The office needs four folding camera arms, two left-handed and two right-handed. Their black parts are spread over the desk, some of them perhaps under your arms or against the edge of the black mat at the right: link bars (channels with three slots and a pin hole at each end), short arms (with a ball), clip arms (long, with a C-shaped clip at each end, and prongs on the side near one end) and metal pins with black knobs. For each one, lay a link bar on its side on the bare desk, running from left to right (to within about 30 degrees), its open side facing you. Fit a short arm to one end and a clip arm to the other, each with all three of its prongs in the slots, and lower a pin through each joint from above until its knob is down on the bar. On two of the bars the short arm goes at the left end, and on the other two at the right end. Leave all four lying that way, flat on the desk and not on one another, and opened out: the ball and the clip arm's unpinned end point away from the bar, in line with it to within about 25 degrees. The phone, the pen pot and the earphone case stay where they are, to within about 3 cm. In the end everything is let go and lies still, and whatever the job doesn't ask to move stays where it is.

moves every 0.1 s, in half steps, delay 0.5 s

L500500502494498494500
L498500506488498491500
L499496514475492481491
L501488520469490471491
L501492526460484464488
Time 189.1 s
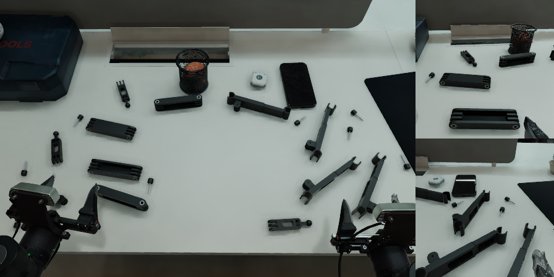C559 R576649307503518598600498498088 L433647316520516597598499480087

L499500530454478460492
L499504532448472458489
L499508532446468458492
L499514532442462461489
L497520532440456463492
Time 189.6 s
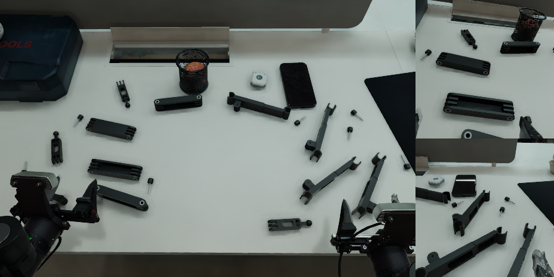C559 R576649307503518598600498498088 L433650319518538591597479490076

L497522532440450467489
L497526530441448471492
L497528526441444475493
L497530524441442481500
L497532524441438487500
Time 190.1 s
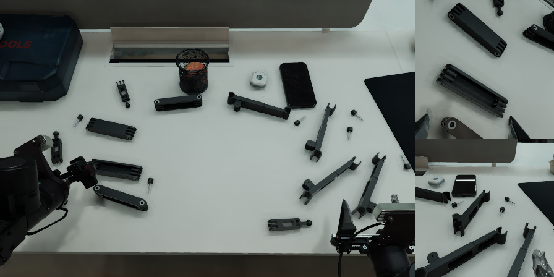C559 R576649307503518598600498498088 L432654327512572568583455533059

L497534522442438493500
L497534516448442498500
L495532512452448502500
L496516504470466503500
L496504496484482503500
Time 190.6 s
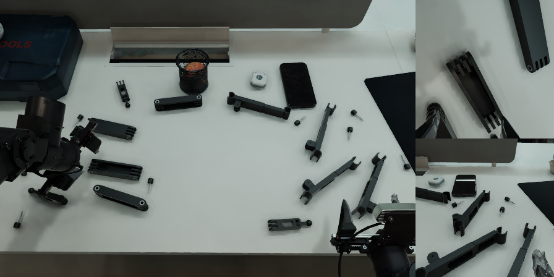C559 R576649307503518598600498498088 L432662336505595530549471582049

L496494494494494502500
L498494496
L498492496
L498492496
L498494496
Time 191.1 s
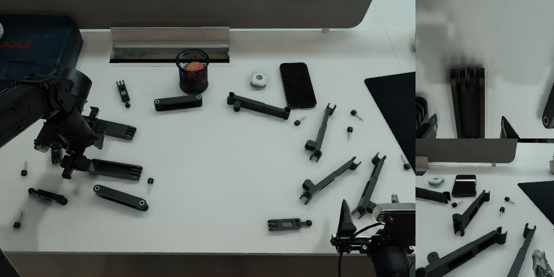C559 R576649307503518598600498498088 L432669340500600501519499598049

L498494498
L500494500
L500496500
hold
hold
